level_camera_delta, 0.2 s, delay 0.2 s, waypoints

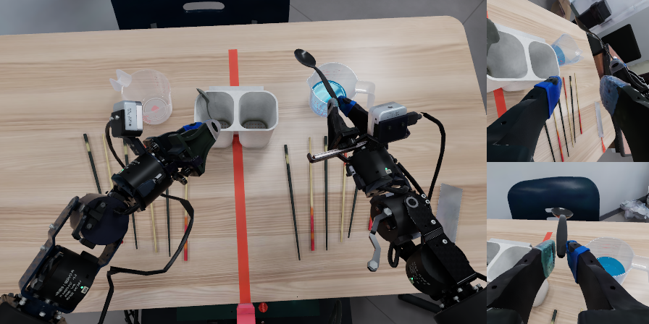R 150 545 259, -33 17 93, 94 16 30, 9. L -48 521 206, 64 27 72, 59 -77 -23, 35. Camera 754, 1 96 28, 100 -1 0

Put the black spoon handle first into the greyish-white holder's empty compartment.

R476502476526487517491 L521485518489499493501
